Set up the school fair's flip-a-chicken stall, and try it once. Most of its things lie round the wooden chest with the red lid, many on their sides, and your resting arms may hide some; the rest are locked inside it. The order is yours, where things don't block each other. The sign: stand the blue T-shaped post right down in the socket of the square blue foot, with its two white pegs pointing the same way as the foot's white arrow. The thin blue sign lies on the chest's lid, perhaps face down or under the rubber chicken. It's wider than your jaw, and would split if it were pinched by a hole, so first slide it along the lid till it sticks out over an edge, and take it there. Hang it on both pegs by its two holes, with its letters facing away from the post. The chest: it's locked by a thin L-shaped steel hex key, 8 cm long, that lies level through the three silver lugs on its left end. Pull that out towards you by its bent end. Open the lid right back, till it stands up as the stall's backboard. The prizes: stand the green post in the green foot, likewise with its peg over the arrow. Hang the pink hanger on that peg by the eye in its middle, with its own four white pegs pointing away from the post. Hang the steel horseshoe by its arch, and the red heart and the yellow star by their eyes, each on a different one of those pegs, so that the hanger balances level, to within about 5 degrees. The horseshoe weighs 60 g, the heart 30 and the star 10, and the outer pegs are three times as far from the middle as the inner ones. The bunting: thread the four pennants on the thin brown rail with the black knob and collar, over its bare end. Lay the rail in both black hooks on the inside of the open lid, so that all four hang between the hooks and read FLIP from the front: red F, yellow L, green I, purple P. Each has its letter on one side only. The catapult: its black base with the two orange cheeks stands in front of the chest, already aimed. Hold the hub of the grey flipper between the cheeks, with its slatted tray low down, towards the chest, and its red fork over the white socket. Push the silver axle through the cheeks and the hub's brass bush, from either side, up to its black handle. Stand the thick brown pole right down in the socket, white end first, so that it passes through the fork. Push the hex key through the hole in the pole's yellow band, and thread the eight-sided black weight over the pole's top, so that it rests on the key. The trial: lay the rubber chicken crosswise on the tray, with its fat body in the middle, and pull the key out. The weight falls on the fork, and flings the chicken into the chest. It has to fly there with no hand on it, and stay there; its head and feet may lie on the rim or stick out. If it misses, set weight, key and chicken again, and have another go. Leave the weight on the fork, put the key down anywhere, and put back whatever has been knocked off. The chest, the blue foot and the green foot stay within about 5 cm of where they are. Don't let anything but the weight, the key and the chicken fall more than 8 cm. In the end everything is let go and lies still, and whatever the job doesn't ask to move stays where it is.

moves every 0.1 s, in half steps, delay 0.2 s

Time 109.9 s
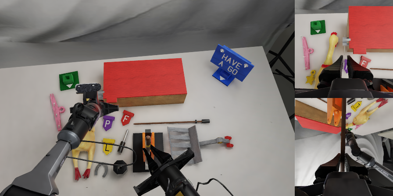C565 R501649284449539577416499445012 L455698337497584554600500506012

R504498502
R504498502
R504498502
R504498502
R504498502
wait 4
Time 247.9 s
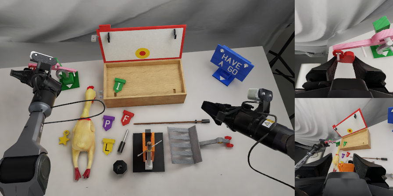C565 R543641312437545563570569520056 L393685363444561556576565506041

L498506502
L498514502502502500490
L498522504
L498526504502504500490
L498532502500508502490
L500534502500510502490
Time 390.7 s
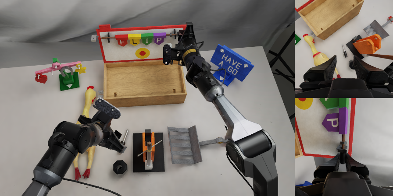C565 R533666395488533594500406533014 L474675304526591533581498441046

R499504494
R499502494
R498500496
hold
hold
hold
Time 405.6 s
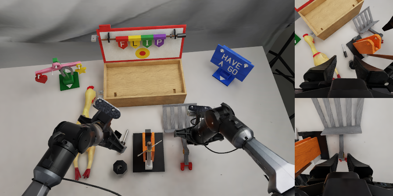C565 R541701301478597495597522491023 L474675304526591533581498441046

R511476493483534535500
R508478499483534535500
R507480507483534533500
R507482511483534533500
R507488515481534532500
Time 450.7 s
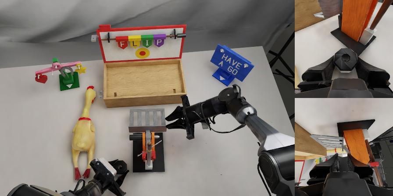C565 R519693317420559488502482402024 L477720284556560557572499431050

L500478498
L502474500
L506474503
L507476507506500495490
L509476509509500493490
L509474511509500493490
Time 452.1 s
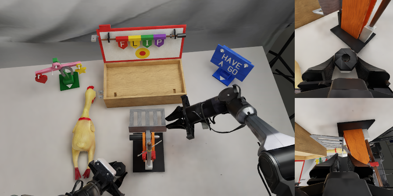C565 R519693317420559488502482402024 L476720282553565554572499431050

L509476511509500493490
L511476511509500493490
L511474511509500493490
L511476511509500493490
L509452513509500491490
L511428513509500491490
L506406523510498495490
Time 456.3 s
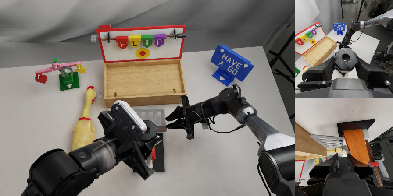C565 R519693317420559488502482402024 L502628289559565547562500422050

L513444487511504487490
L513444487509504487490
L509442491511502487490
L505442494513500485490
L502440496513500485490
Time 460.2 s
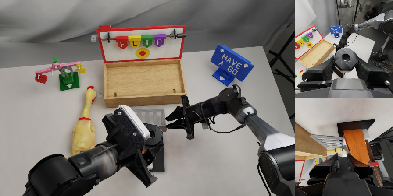C565 R519693317420559488502482402024 L504626286564562546558499419050

L496510502
L496512502
L498508502
L498504502
hold
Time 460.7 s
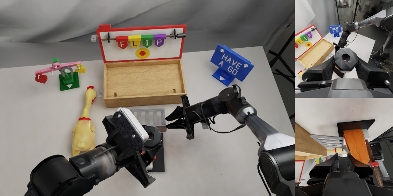C565 R519693317420559488502482402024 L504629286565562545557499418050

hold
L498496500
hold
hold
hold
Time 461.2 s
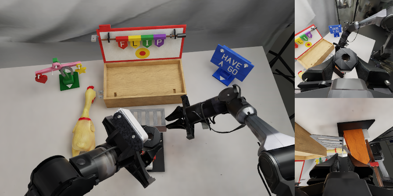C565 R519693317420559488502482402024 L503629286565561545558499418050

hold
L500508500
L502518500
L502526500
L502530500
L502528500500502498490
L502526500
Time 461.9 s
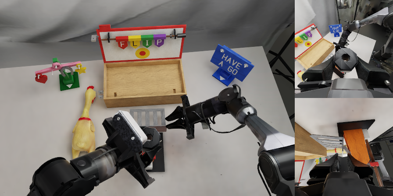C565 R519693317420559488502482402024 L503633286565561546558499419050

L502526500
L502526500
L502526500
L502526500498500500490
L502516500
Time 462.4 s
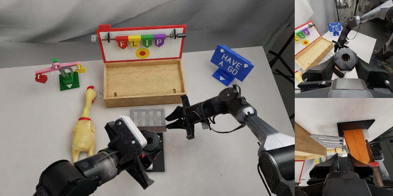C565 R519693317420559488502482402024 L503639286566560545557499418050

L502514500
L502514500
L500516500
L500510500
L500510500
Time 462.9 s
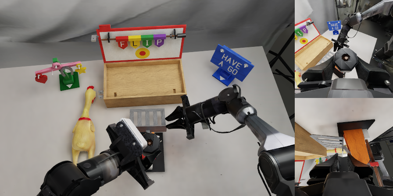C565 R519693317420559488502482402024 L504643286566561545557498418050

L500510500
L500514500
L502510500
L502506498
L500500498
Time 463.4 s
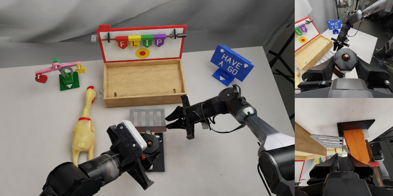C565 R519693317420559488502482402024 L503646286566561545557498418050

hold
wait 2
L502510498
L502520498500502500490
L502518498
L502518498
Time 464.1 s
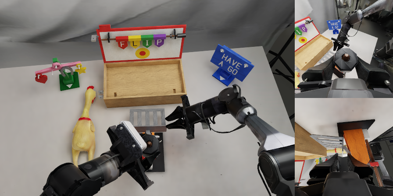C565 R519693317420559488502482402024 L504646286566559546558498418050

L500518498496502504490
L498518498494502503490
L498520498494502503490
L498518496494502505490
L500518496495502506517
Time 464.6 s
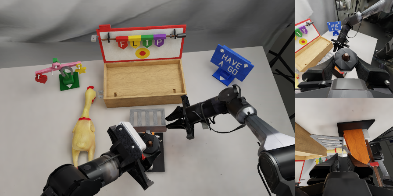C565 R519693317420559488502482402024 L504646287568558546557498418050

L500518496495502506517
L500520496494502505513
L499540492489502511500
L499554488485504513500
L497556490485504515500
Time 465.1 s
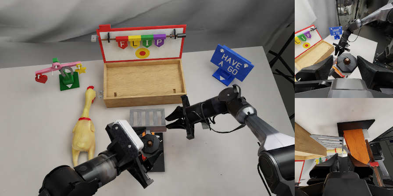C565 R519693317420559488502482402024 L504641288569552550558500419065

L497558490485504515500
L482546478483504515500
L467532467483504515500
L453520464483502515535
L447512465483500515535
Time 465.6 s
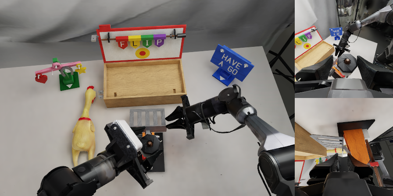C565 R519693317420559488502482402024 L502638287570551551559500419065

L441504489487490513521
L435498508489480511500
L431514532487470511500
L430534546483466513500
L444552541481472514500
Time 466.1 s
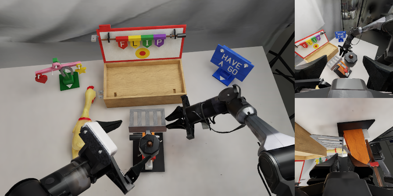C565 R519693317420559488502482402024 L490626286565546560567502426099

L448574540475474516500
L448594544468472517500
L452598542468474517500
L454616540462474519500
L453632538460474519500
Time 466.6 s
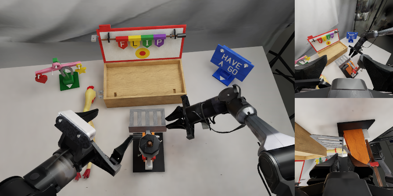C565 R519693317420559488502482402024 L479627295552549570581499441099

L453638534458476518500
L453642530456478520500
L454644524456478520500
L452646520456478520500
L463622509462484519500
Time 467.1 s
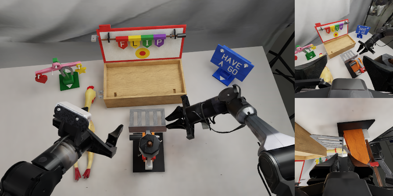C565 R519693317420559488502482402024 L471641302539560570589495455099

L463622505462486517500
L457628504460484517500
L451642504456482518500
L462624497460488517500
L460622493460488517500
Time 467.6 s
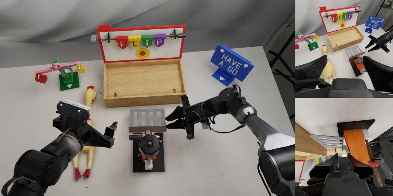C565 R519693317420559488502482402024 L465654307528570566594494467099

L455628490460486517500
L449640490458482516500
L459620484463486515500
L457618482463486515500
L453622482461486515500
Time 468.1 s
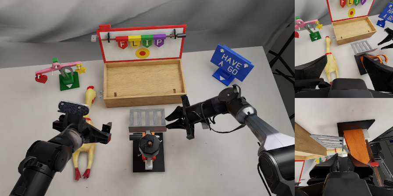C565 R519693317420559488502482402024 L459668310519578560597494477099

L445636481458484516500
L456616476463488515500
L454614474465488513500
L450618476465486513500
L444626475463484513500
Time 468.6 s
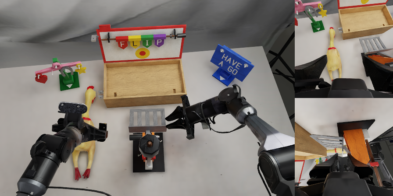C565 R519693317420559488502482402024 L453680312512584554599495486099

L454610470465488511500
L458600470469490509500
L462596471471490510500
L463594469471492508500
L467590465471492508500
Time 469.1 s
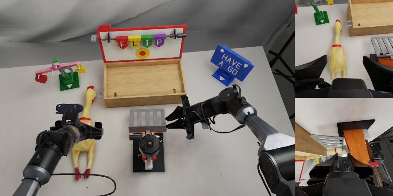C565 R519693317420559488502482402024 L446691315506587550600496496099

L471584463471494508500
L479574460471496508500
L479572460473498508500
L482572458473498508500
L482574458473498508500
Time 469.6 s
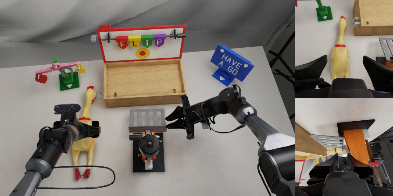C565 R519693317420559488502482402024 L442696316503587548600496500099

L482574458473498508500
L480574456473500506500
L482570456473500506500
L486564455473500506500
L490560453471500506500
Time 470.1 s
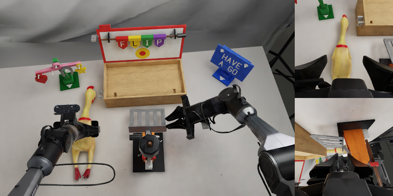C565 R519693317420559488502482402024 L440700317502587549600497502099

L492558451471502506500
L492558451471502506500
L492558451471502506500
L492558451473500506500
L492558451473500506500
L490558451471500506500
L490558451471500506500
L490556451473502506500
L492556451473502506500
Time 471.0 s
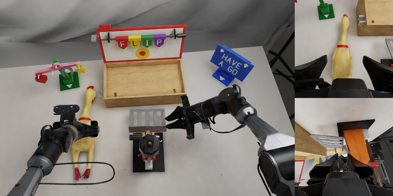C565 R519693317420559488502482402024 L440700317502587549600497502099

L492556451471502506500
L492556451471502506500
L500500500500500500500
hold
L499510492
L496532476484500503500
L495546465478502504500
L495548463478502504500
L495550463478500504500
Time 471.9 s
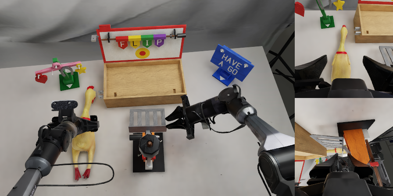C565 R519693317420559488502482402024 L441694322503582557600495502099

L493550463478500504500
L493550463478500504500
L493550461478500504500
L493550461478500504500
L493550461476500504500
L493550461476500504500
L493552461476500504500
L493550461476500504500
L493550461476500504500
L493552461476500504500
L493552461476500504500
L493550461476500504500
L493550461476500504500
L493550461476500504500
L493552461476500504500
L493552461476500504500
L493548465478500504500
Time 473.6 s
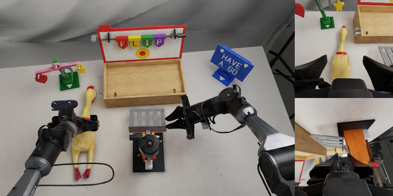C565 R519693317420559488502482402024 L441694322503582557600495501099

L493546465480500504500
L495546465480500504500
L493546465480500504500
L495546467480500504500
L495546467480502504500
L495546467480502504500
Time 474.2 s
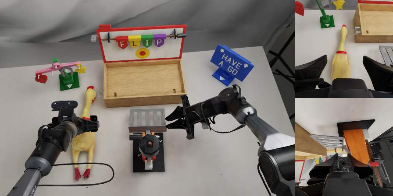C565 R519693317420559488502482402024 L441694322503583556600495502099

L495546467480502504500
L493546467480502504500
L493546467480502504500
L495546465480500504500
L495546465480500504500
L495546467480500504500
L494558457473500506500
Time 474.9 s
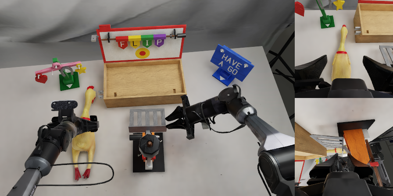C565 R519693317420559488502482402024 L441694322503583556600495502099

L491572447467502505500
L489582439463502507500
L490588435459502509500
L491574443465502507500
L491568443467502507500
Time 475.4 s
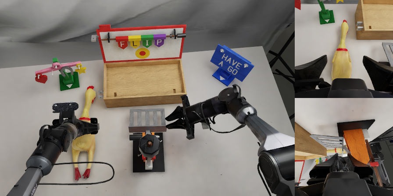C565 R519693317420559488502482402024 L441699319503586550600496502099

L489564443467502507500
L489564441467502507500
L491560447471502508500
L490556449471502508500
L490554449473502508500
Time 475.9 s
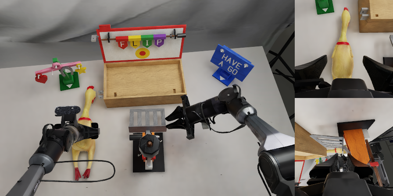C565 R519693317420559488502482402024 L440704315502590543600497502099

L489554447471502506500
L489554445471502506500
L491556445471502508500
L493552447473502506500
L492546451475502506500
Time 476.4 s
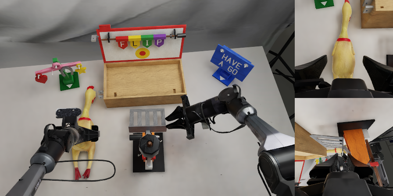C565 R519693317420559488502482402024 L440707313501592540600498502099

L490542455475502506500
L492540457477502506500
L492540457477502506500
L491538459480502504500
L491538459480500504500
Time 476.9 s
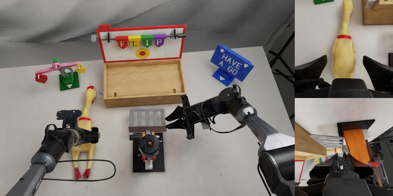C565 R519693317420559488502482402024 L439708312501593538600499502099

L493538459480502504500
L493538459479502506500
L493538459479502506500
L491538459480500504500
L491538459480500504500
L491538459478502504500
L493538459480502504500
L493538459480502504500
L500500500500500500500
hold
L501506494
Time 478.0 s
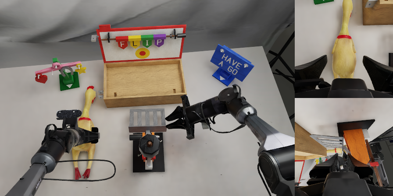C565 R519693317420559488502482402024 L439708313500592538600499502099

L497516484492500501500
L496524476488500503500
L496524476486500503500
L496526474486500503500
L496526474486502503500
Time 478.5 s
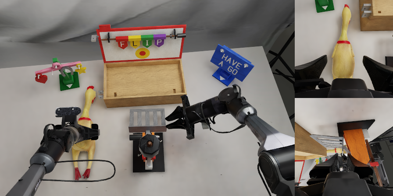C565 R519693317420559488502482402024 L440705315501590543600498502099

L496526474486502503500
L496526474486502503500
L496526474486500503500
L496526474486500503500
L496526474486500503500
L496526474486500503500
L496526474486500503500
L496526474486500503500
L496526474486500503500
L494526473486500503500
L494526473486500503500
L496522478488500503500
L498522480488502501500
L498522480490502501500
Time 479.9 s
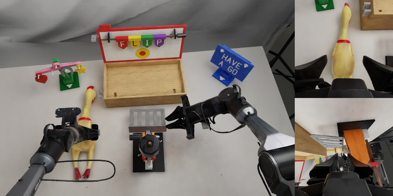C565 R519693317420559488502482402024 L440705315501591542600498502099

L498520482490502503500
L498520482490500503500
L498520482490500501500
L496520482490500501500
L495520484490502503500
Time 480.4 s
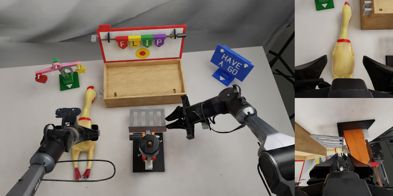C565 R519693317420559488502482402024 L440705314501591542600498502099

L497520484490502503500
L497520484492502503500
L497520484492502501500
L497520484492502501500
L497520484492502501500
L497518484492502501500
L497518484492500501500
L497518484492500501500
L497518484492500501500
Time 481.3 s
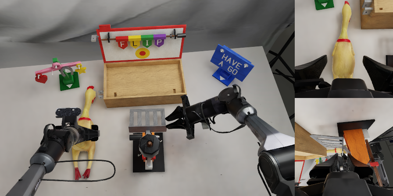C565 R519693317420559488502482402024 L440706314501591541600498502099

L499514488494500501500
L498504496498500500500
L500500500500500500500
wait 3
L498502498
L498502498
L498502498
L498504496
L498504496
L500504496
L500504496
L500504496
L498504496
L498504496
L500502496
R496488504510494497530 L498522496488500503500
R492478505521488494530 L498544496478500504500
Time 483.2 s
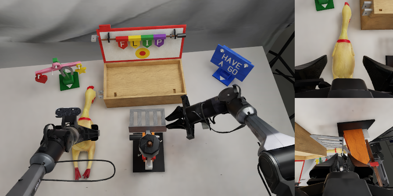C565 R519693317420559488502482402024 L440705315501591542600498502099

R489464511533482491517 L497562494471502506500
R485456513539480487500 L497570490467502505500
R484452517543478486500 L495562492477502506500
R484450519545478486500 L497552494486502505500
R486448523547480486500 L496534496492502503500
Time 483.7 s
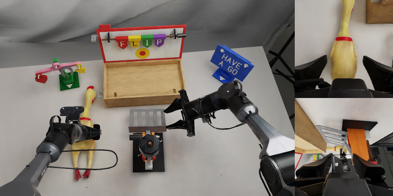C565 R517686319425565491512500401054 L439714315500596529600500503099

R486448523547480486500 L498520498
R486444525547482486500 L498510500
R484444527547482486500 L498508500
R484442527549484486500 L498508498498502502460
R483442529549484486500 L498508498498502502460
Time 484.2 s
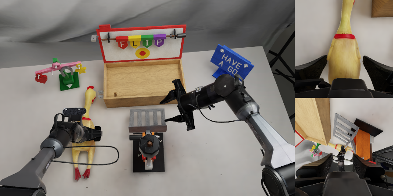C565 R515675322432573501528527408054 L439718315499596526600500502099

R483442529550484484500 L498484498498502502460
R483442531550484484500 L498460498498502502460
R481446532550484482500 L502434498500502502460
R479450534550484482500 L504416502500504502460
R477462536546484482500 L515414509502512502490
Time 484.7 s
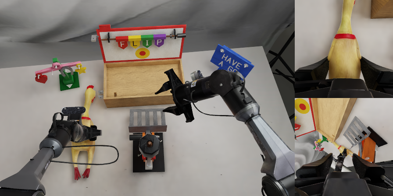C565 R512664327439577516543550424054 L439713315499597526600501503073

R477472536542484482500 L525416514504518504490
R479484532533488485500 L527434512504518504490
R483500529523492488500 L533438513504522504490
R484508527519494490500 L539436515505526506490
R484508525517494489500 L544430520505530506490
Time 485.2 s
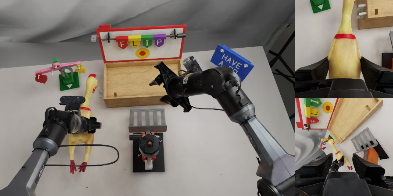C565 R508658332445578529555560443054 L443697319499596529600503494073

R486506521513496493500 L551426518507532507490
R491504515508496497500 L553426515507532507490
R493504513506498499500 L551432510505530506490
R491506509506498499500 L556436507505534506490
R491506509 L562440505505538506490
